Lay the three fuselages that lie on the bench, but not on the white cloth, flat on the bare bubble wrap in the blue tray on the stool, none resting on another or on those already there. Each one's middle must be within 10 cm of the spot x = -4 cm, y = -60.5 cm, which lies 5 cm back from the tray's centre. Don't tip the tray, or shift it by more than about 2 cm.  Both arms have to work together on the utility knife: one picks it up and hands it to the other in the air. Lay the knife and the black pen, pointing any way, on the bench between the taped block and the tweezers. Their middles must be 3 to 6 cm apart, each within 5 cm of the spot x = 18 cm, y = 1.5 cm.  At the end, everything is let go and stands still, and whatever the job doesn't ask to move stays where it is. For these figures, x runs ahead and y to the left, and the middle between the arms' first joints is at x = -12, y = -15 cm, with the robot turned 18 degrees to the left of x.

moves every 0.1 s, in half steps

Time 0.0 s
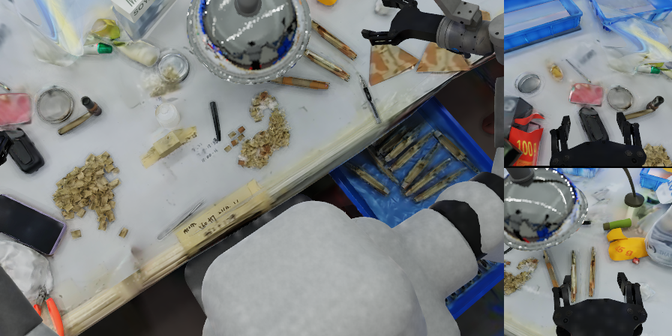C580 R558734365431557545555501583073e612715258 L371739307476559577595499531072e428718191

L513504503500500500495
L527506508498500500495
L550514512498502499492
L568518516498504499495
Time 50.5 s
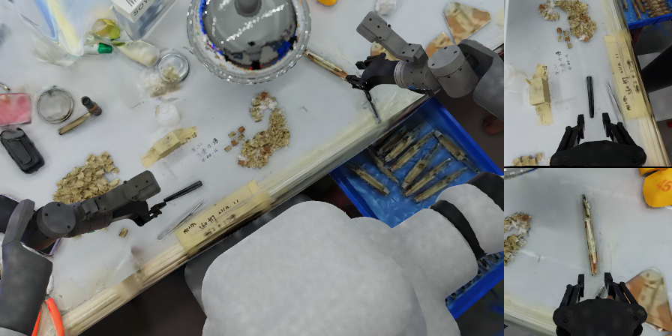C580 R554769350451581532560505580032e635676278 L452765282556578528545500411029e404683190

R478492520501490498500
R483494516501492498500
R487494514500494498500
R490496509
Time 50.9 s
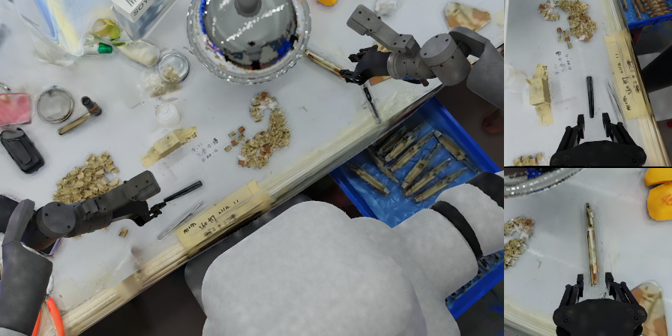C580 R550767353450582529555504583035e634674285 L452765282556578528545500411029e404683190

R494496508502496500500
R494498508
R494496508500496500500
R492494510
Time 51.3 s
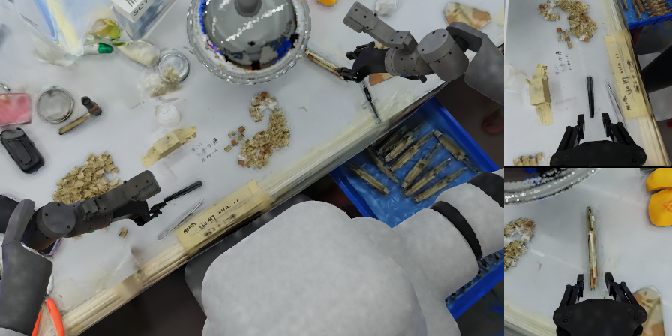C580 R549767354450582528553504585035e633673287 L452765282556578528545500411029e404683190

R492494510500496498500
R496496507
R499498504e500506498
Re501508494
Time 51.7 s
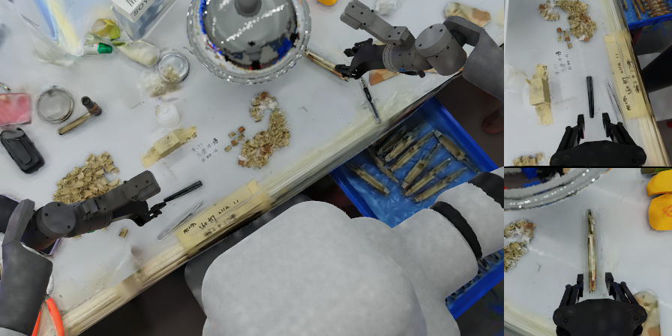C580 R548766355450582527551503586035e632672289 L452765282556578528545500411029e404683190

hold
hold
hold
R491508504502500501500
R482514509504502501500
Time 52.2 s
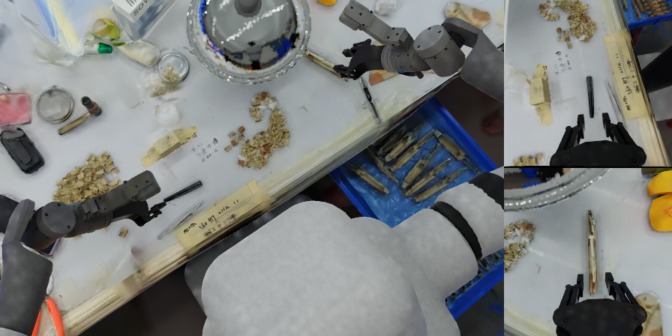C580 R547767356450582528552503585035e631674289 L452765282556578528545500411029e404683190

R471524517504502501500
R463532524507502502500
R463534524507502504500
R466534519505502505500
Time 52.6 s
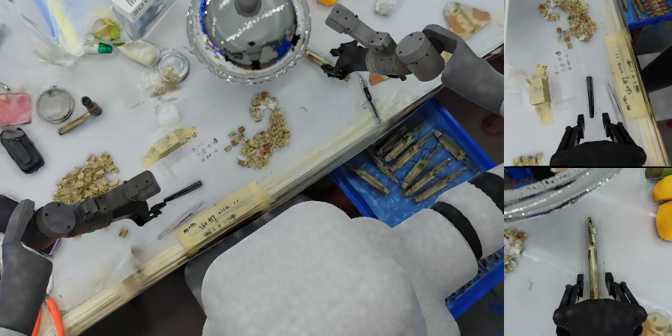C580 R541774359449580531553500585035e628682291 L452765282556578528545500411029e404683190

R477530514502502501494
R482528511500502502494
R487520507
R493516504
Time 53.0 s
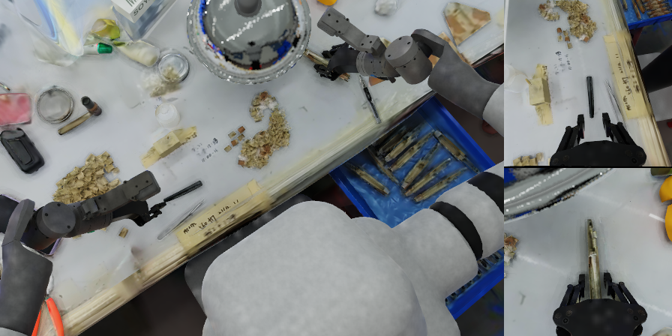C580 R537780361449579533554500584030e625691290 L452765282556578528545500411029e404683190

R497506503500500500470
R500504500500500500470
R500502498500500500483
R503506497500500498484
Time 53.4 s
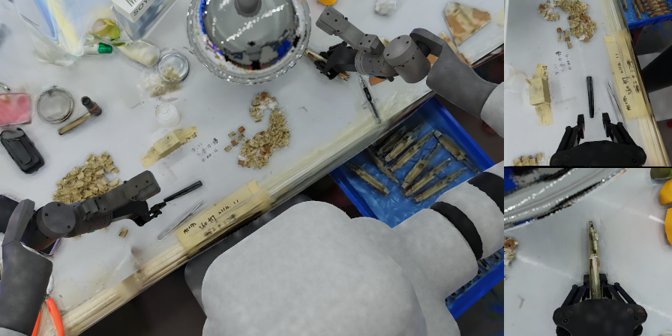C580 R537780362448579533553500585017e624691291 L452765282556578528545500411029e404683190

R503504497500500498484
R503504497500500498484
R503496497
R503488497
R507474496
R510464498
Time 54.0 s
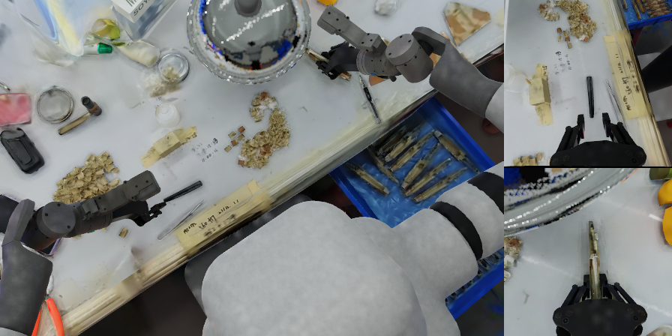C580 R538777361449579533553500585016e626689291 L452765282556578528545500411029e404683190

R512470497
R511476495
R507486496
R504494499
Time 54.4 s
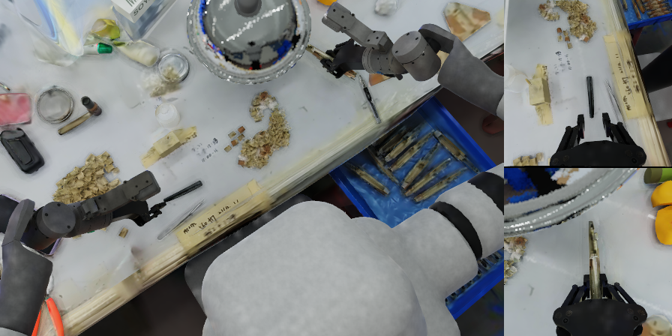C580 R539773360449580533553499585016e628684291 L452765282556578528545500411029e404683190

Re501506494
R501498504e501508494
hold
hold
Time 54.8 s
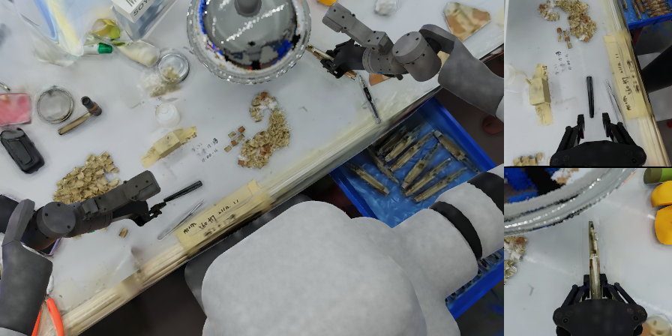C580 R539773360449580533553499585016e628685290 L452765282556578528545500411029e404683190

hold
R500496500500506502490
R502494500499510502490
R508492492497518503490
R515490492498524500490
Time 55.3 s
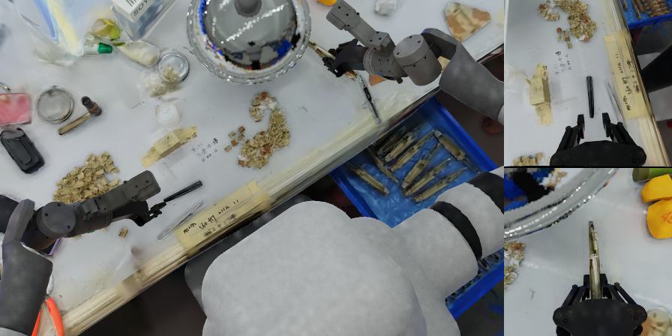C580 R541771360452579537562501578016e629685287 L452765282556578528545500411029e404683190

R523492486496530499490
R529492485496534499490
R534492481495536497490
R540494480493536498490
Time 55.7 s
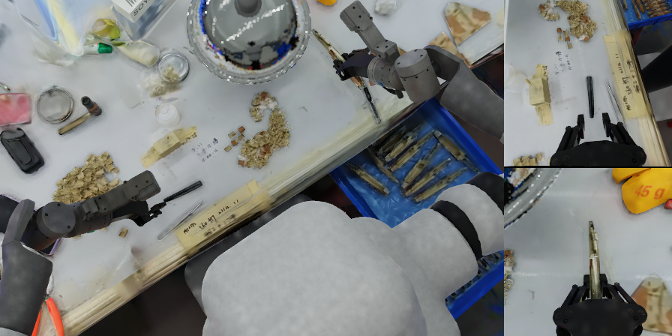C580 R547770358463581545578501563016e630688280 L452765282556578528545500411029e404683190

R544494479493536498490
R548496478493536496490e492540434
R549494473493536496490e488542433
R551492473495538495490
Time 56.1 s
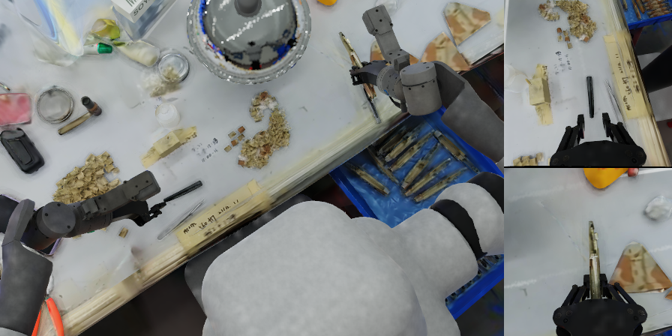C580 R559769352481585549593501536016e629696265 L452765282556578528545500411029e404683190

R553490473495536495490
R554490470493536496490
R558490467495538495490
R559490465495536497490
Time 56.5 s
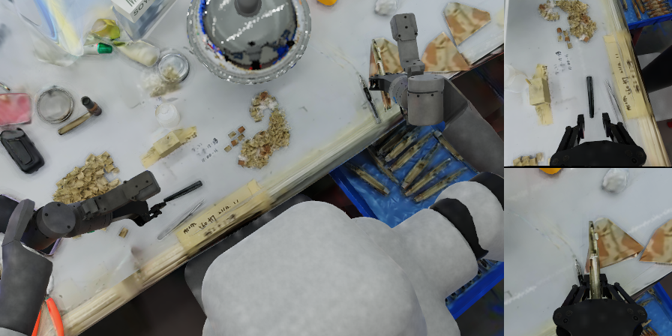C580 R569768347496587548599498513016e626701255 L452765282556578528545500411029e404683190

R561492464497536497490
R564490466497536495490
R537494474497522497490
R538494478499522496490
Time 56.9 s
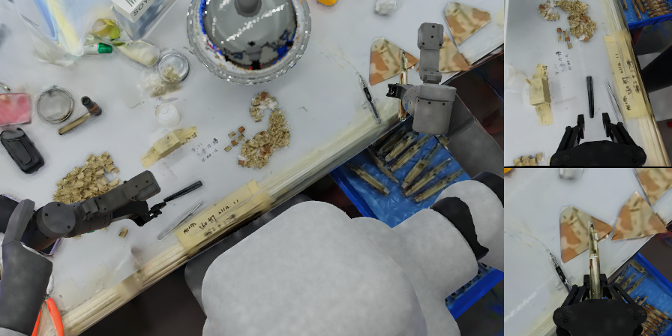C580 R581766340510589545599495488016e623703245 L452765282556578528545500411029e404683190

R554494468499530496490
R541496473500522498490
R542498471499522496490
R555498466501530494490
